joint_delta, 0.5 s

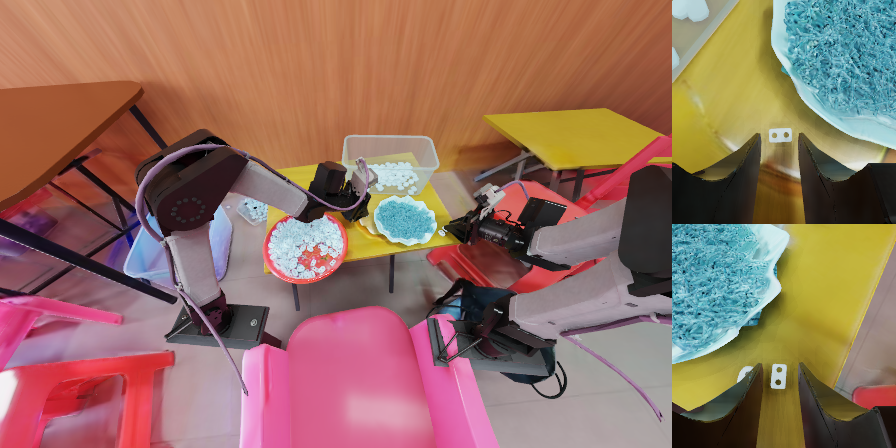R joints -24 88 18 30 -57 -34, 303 -298 29, 72 61 -35, 64 -77 -2, 24. L joints -41 113 54 28 15 8, 347 -40 32, 47 -74 -48, -84 -54 0, 26. Camera -90 -5 549, 59 8 -81, 8 -100 -4

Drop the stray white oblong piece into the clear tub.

L495522512511493494501
